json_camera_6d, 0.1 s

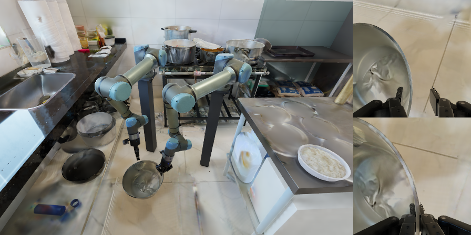R -110 422 1265, -27 83 49, 90 5 42, 6. L -305 313 1326, 8 94 34, -30 -30 90, 45. Camera 1421, 2 -80 -60
{"right": {"position": [-0.110, 0.422, 1.265], "rotation": [-0.327, -0.560, 0.761, 0.905, 0.047, 0.423], "gripper": 0.006}, "left": {"position": [-0.305, 0.313, 1.326], "rotation": [-0.950, 0.171, -0.262, -0.303, -0.300, 0.905], "gripper": 0.045}}

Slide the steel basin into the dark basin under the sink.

{"right": {"position": [-0.133, 0.423, 1.284], "rotation": [-0.336, -0.574, 0.747, 0.877, 0.100, 0.471], "gripper": 0.000}, "left": {"position": [-0.305, 0.313, 1.326], "rotation": [-0.949, 0.173, -0.263, -0.305, -0.299, 0.904], "gripper": 0.045}}
